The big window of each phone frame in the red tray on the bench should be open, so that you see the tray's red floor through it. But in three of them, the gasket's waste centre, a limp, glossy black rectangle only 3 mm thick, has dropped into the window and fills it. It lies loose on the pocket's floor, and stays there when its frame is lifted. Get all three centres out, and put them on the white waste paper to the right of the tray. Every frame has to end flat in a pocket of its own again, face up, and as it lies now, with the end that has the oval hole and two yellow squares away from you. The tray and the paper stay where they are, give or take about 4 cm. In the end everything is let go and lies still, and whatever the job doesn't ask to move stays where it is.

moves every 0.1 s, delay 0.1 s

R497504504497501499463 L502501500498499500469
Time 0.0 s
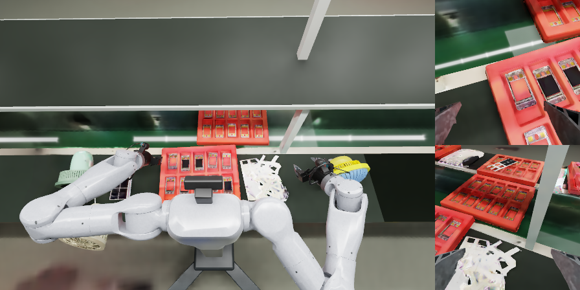C562 R584741359471557577593499536082e577714238 L416776383519583552595497469083e365689291

R493507508494502499463 L503503501496498501469
R482513516491502499476 L508505503495497501482
R476520523489502498495 L511507504494497501500
R466525530488502498500 L516510505493497501500
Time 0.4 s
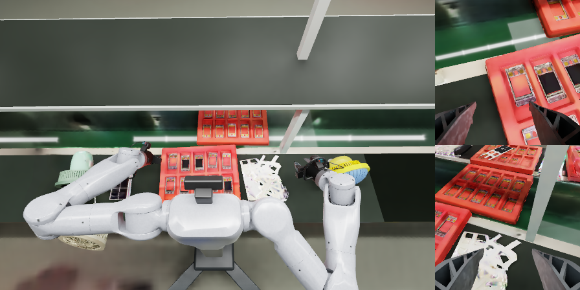C562 R580748365477567570595501530045e583714245 L418779383515588545597497474053e365695295

R460529535487502498500 L519512507493496501500
R453529535487501497500e545496561 L525515508492496501500
R451528534486501497500e547479573 L528518509491496501500
R447536528482502496500e545464591 L532520510491496501500
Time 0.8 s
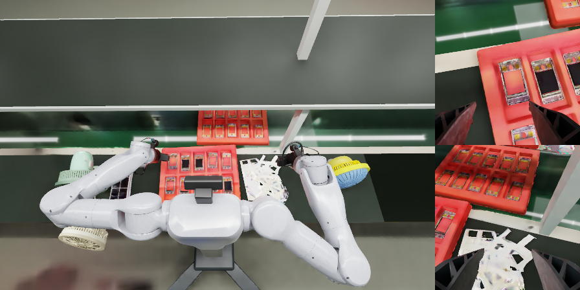C562 R565759377482579558597505523045e596713266 L425785385509593535598497482053e367709307

R443540527480503495500e538450613 L532522509491495501500
R437543521478503494500e521439630 L533522508491495501500
R433545513477502493500e496440638 L531521509491495501500
R431543507479502493500e471451632 L529519508490496501500
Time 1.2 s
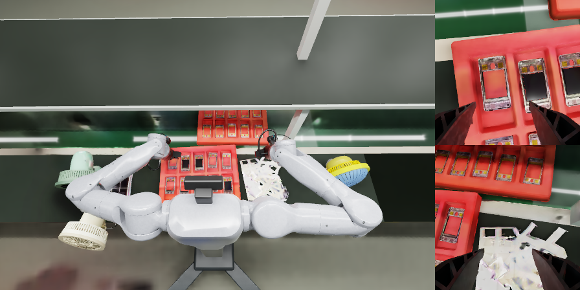C562 R543773385488592537599508513045e601698304 L437795389505597522600498490053e376723323

R432539506482501493500 L526518508490496501500e526509534
R429537501484500494500 L523516507492495501500e523502532
R428536498486500496500 L517515507493495502500
R434533494487500497500 L514513505493496502500
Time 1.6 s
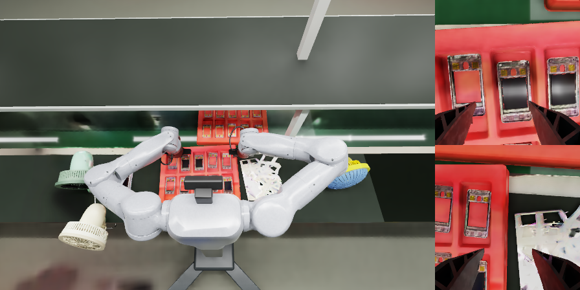C562 R516788385496599515600503505045e583689343 L445802391502600509600498498053e385727335

R441530493488501497500 L512512504493497502500
R453526494491501498500 L510511503495497501500e514492518
R462524494493500499500e468533519 L507510502496498501500e510488517
R476518495496500499500e484532508 L501505503
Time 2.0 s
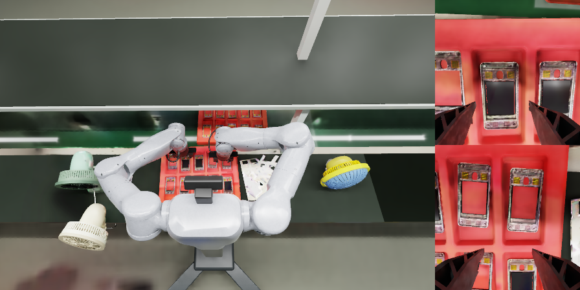C562 R497798383500600502600500502045e564695358 L449807392500600500600500502053e391727341

R484515493 L502503503
R493508496 L502502501
R497503498 Le500495503
Le500495503
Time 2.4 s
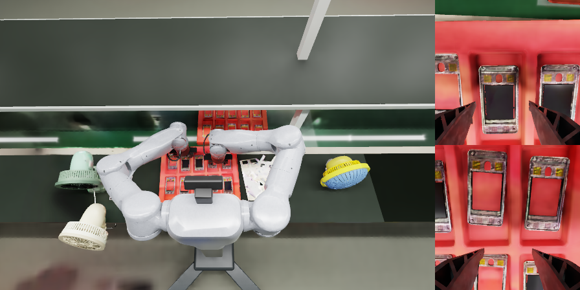C562 R494802381500600500600500502045e561702360 L450808392500600500600500502053e392726343

hold
hold
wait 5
L499501497
L497503493500499500500
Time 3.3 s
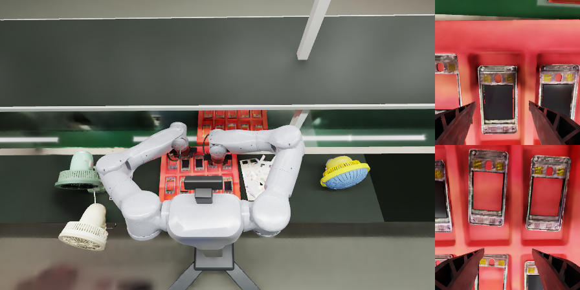C562 R493802381500600500600500502045e561702360 L450807392500600500600500502053e391725343

L497504491
L497505490499499500500e494493498
L498503493e496491501
L498503498
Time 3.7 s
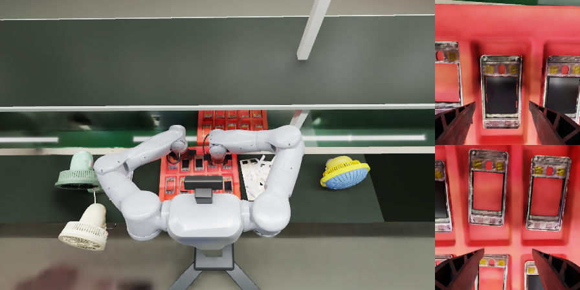C562 R493802381500600500600500502045e561702360 L449809389500600499600500504053e390724342

L500504500
L500508500
L501510499
L501510498
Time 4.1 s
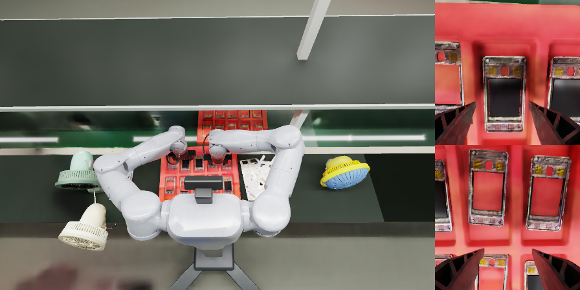C562 R493802381500600500600500502045e561702360 L448811389500600500600500504053e390723343

L502510498e502498503
L501506499e501496503
hold
hold
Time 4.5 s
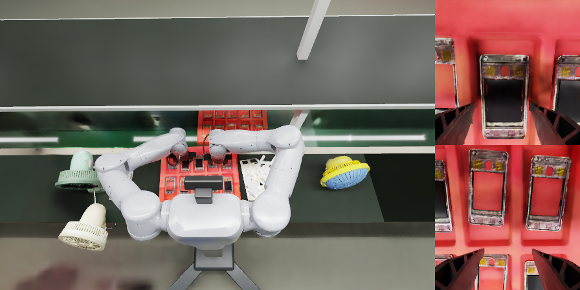C562 R493802381500600500600500502045e561702360 L448814389500600500600500504053e391723343

hold
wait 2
L501502500
L501503500
L500503499
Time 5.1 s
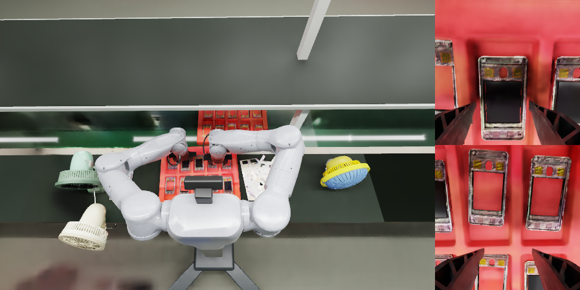C562 R493802381500600500600500502045e561702360 L449814389500600500600500504053e391723344

L500504499
L500504499
L500504499
L500504499
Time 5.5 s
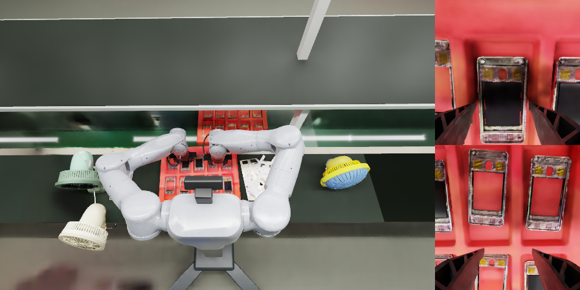C562 R493802381500600500600500502045e561702360 L449815389500600500600500504053e391724344

L500504499
L499504499
L499504499
L499504499
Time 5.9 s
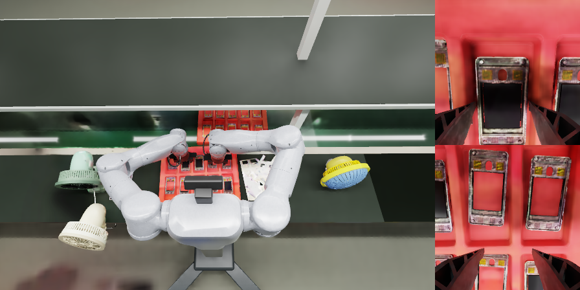C562 R493802381500600500600500502045e561702360 L449816389500600500600500504053e392724344

L500500500
hold
hold
hold
